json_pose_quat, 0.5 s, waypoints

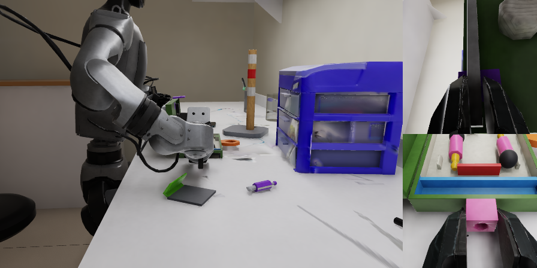R 176 -134 15, 16 89 -43, 98 -17 0, 22. L 118 59 118, 35 -93 10, 18 -4 -98, 10. Camera 85 -795 208, 14 97 -21, 99 -14 0
{"right": {"position": [0.176, -0.134, 0.015], "rotation": [0.345, -0.648, -0.543, -0.408], "gripper": 0.022}, "left": {"position": [0.118, 0.059, 0.118], "rotation": [0.187, -0.067, 0.668, -0.717], "gripper": 0.010}}

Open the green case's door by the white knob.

{"right": {"position": [0.175, -0.134, 0.015], "rotation": [0.342, -0.648, -0.542, -0.412], "gripper": 0.000}, "left": {"position": [0.104, 0.061, 0.112], "rotation": [0.214, -0.037, 0.653, -0.725], "gripper": 0.000}}
